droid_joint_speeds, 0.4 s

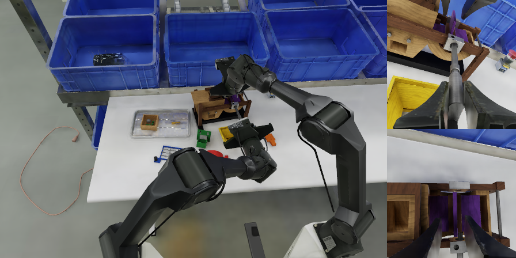R joints 30 121 -112 -22 61 31, 484 -77 150, 50 -8 -86, 11 -98 15, 22. L joints -70 127 -83 -91 -58 30, 355 -100 116, 94 -6 -32, 8 -91 40, 15. Camera -137 126 733, 62 -7 -78, -11 -99 0

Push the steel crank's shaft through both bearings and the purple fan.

[0.00, 0.00, 0.00, 0.00, 0.00, 0.00, 0.78, 0.00, 0.00, 0.00, 0.00, 0.00, 0.00, 0.90]
